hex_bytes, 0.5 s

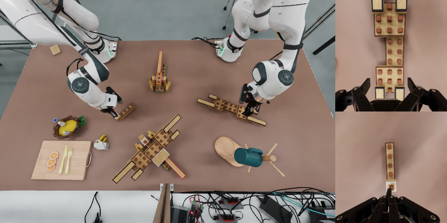R -361 826 288, 0 100 0, 72 0 -69, 1. L 493 847 327, 1 100 -1, 37 1 93, 89. Camera 939, -2 94 34, 100 2 0

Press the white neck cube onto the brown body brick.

8038098A3800800800FF0800800800800800800000
